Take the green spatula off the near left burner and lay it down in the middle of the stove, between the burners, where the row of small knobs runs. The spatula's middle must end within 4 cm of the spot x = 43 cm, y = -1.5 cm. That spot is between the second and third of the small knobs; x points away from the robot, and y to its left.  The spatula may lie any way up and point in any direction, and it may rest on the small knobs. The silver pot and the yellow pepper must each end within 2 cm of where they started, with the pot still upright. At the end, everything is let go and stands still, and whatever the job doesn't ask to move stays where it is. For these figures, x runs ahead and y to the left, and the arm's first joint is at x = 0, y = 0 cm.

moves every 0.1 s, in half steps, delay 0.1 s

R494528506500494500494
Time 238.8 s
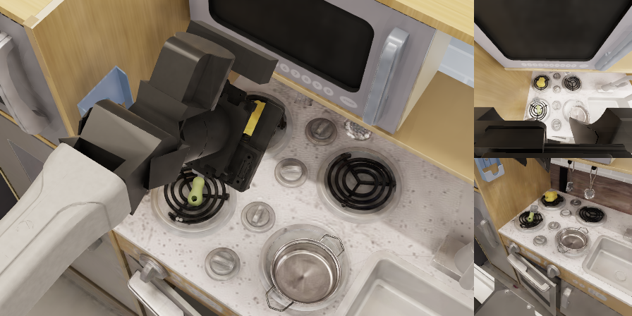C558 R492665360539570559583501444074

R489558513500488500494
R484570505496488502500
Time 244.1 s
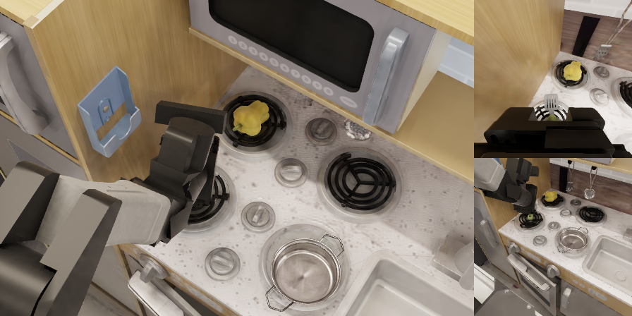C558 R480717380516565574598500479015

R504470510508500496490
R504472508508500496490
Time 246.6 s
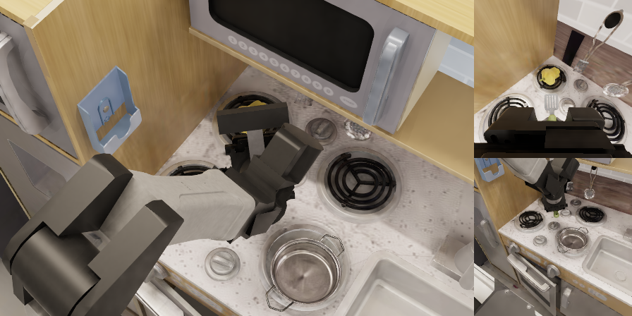C558 R505715377500565576599488510015

R528528505500478494490
R520528505502480494490
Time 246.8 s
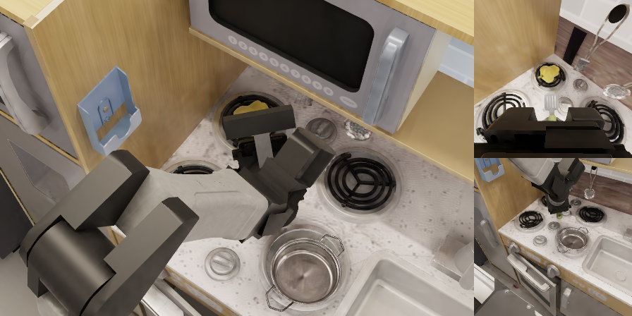C558 R507717377497566575598487514015

R514530503502484496490
R510536500500486498490
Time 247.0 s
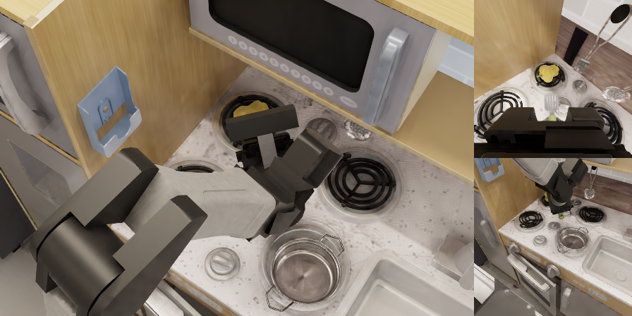C558 R508717377496566575597486518015

R508536500500486498490
R510534500500488498490
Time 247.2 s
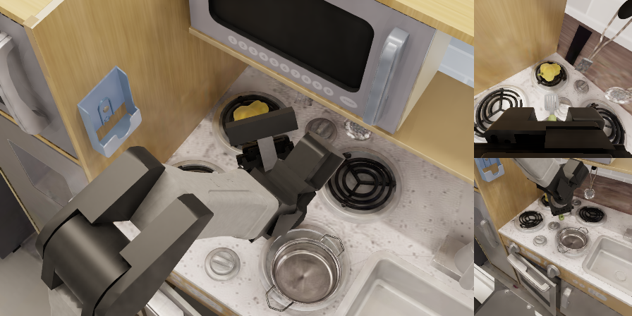C558 R508719377494566575597485520015

R510532502500488498490
R510526502500492500490
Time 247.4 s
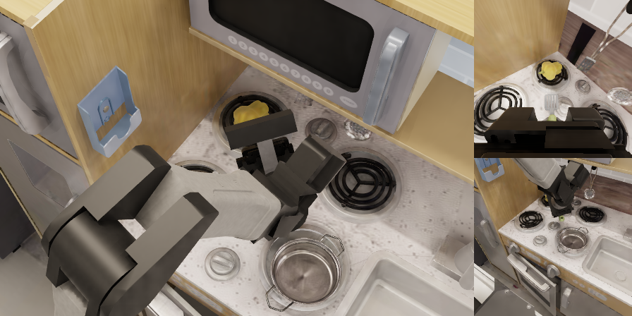C558 R509720377493566575596484522015

R508522500500494500490
R506520500
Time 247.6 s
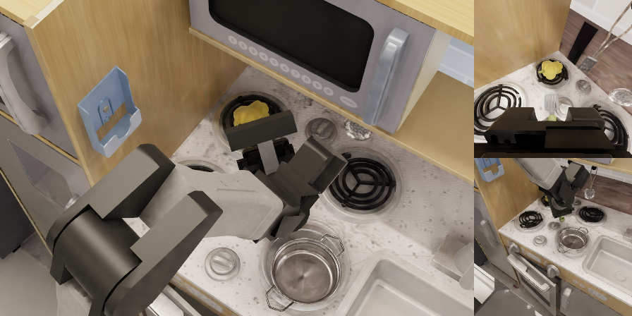C558 R509721377493566575596484523015

R506520500
R506520500
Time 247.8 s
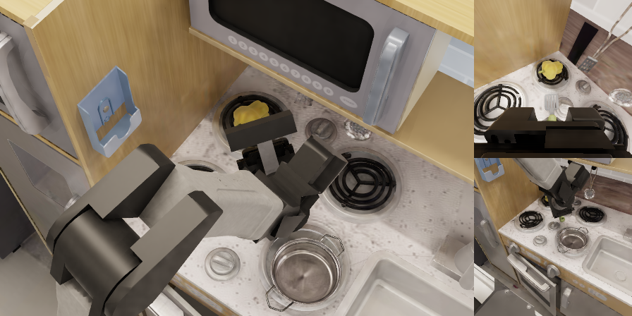C558 R509721377493566575596484524015

R506518500
R504516498
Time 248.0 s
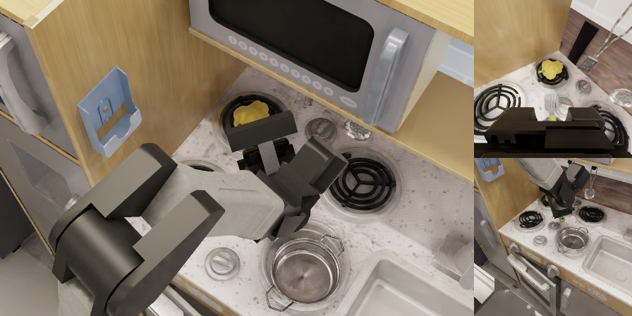C558 R509722377492566575596484524015

R504508500
hold
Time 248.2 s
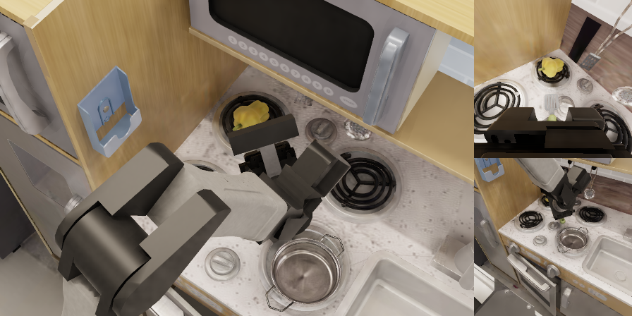C558 R509723377491566574596485525015

hold
hold
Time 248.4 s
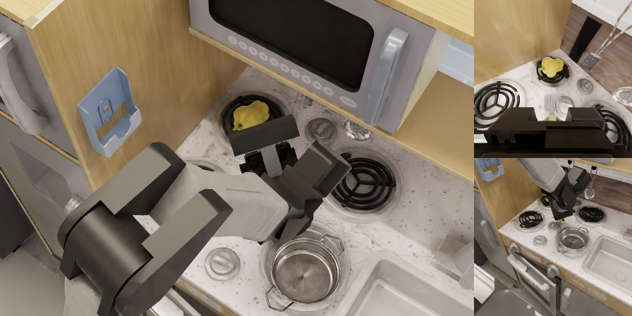C558 R509723377491566575596485525015

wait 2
R500500498500500500514
R500500500500500500513
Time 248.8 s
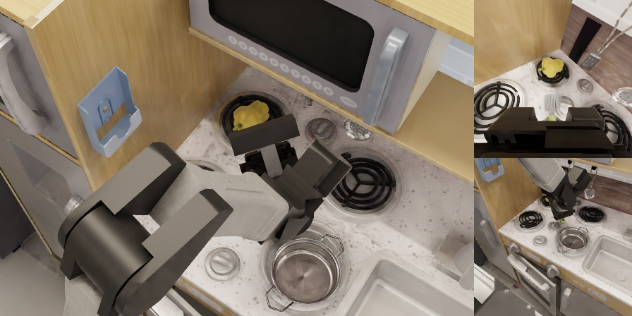C558 R509723377491566575596485525015

R500500500500500500512
hold
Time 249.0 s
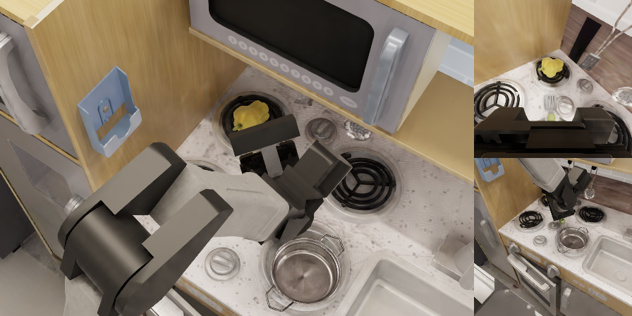C558 R509723377491566575596485525026

hold
hold
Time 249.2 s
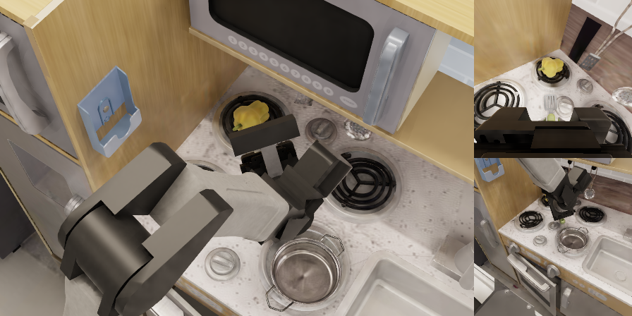C558 R509723377491566575596485525026

hold
R506474504506500496500
R510448510510500490500
R501412478510500490507
R491378446510500490507
R494394452510500490500
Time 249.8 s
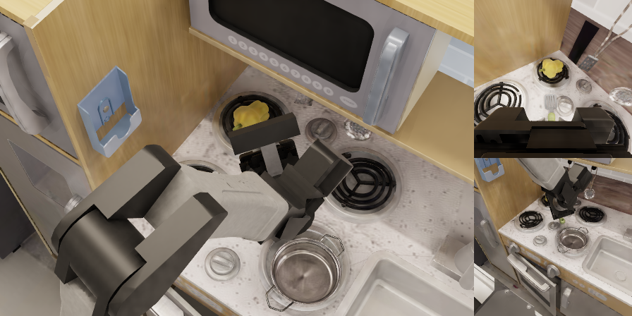C558 R509715374492565575596484524034

R495438474508498492500
R483490487
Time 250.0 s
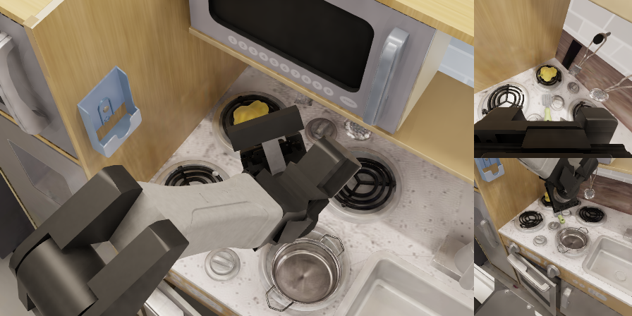C558 R511706372496562578595478523034

R479508487
R482506491
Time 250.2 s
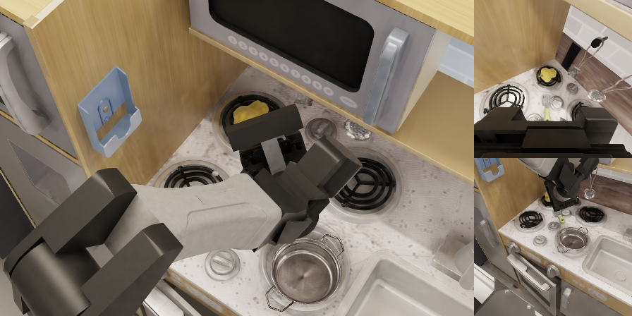C558 R511707372495562578595478524034

R481506489
R484504491
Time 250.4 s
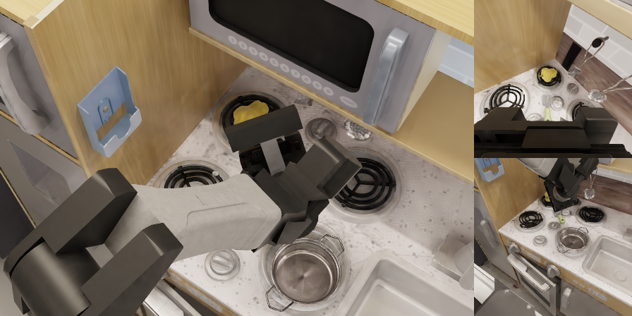C558 R510708371494563578595479524034

R490498494
R496490500
